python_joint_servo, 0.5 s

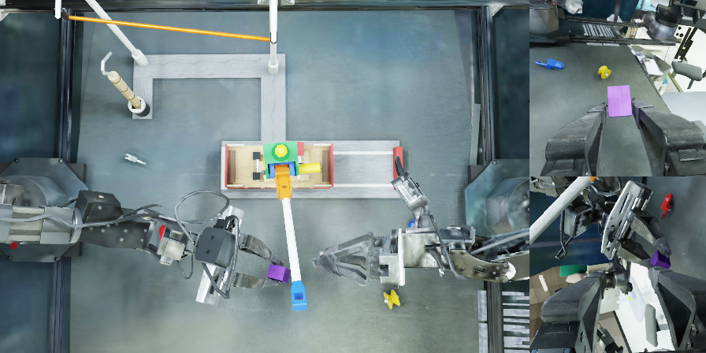R joints 17 -24 50 66 -18 25, -67 -69 254, -2 95 -30, 10 -29 -95, 40. L joints -6 2 45 23 -34 -31, -100 1 164, -32 -91 -26, -93 26 25, 20. Camera -3 4 857, 8 2 -100, 1 -100 -2
right.servo_j([0.290, -0.425, 0.864, 1.149, -0.313, 0.436])
right.gripper.move(0.040)
left.servo_j([-0.100, 0.033, 0.788, 0.408, -0.598, -0.548])
left.gripper.move(0.020)

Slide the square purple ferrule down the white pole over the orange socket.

right.servo_j([0.697, 0.018, 0.423, 1.934, -1.083, 0.295])
right.gripper.move(0.041)
left.servo_j([-0.105, 0.033, 0.783, 0.406, -0.598, -0.542])
left.gripper.move(0.000)
